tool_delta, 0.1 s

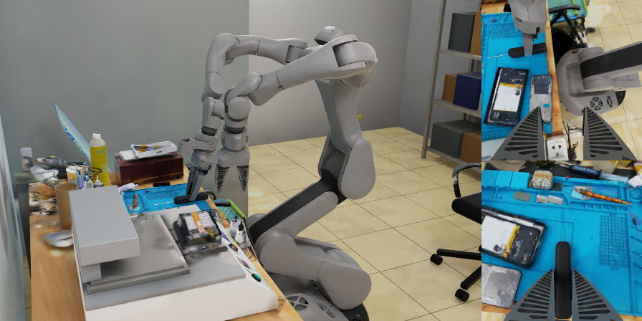R -184 777 1759, -28 95 -12, -42 0 91, 29. L -33 680 1598, -6 95 30, 97 -1 22, 76. Camera 814, 0 34 94, 100 0 0

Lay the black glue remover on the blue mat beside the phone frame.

R504499503500501500495 L500500500500500500500
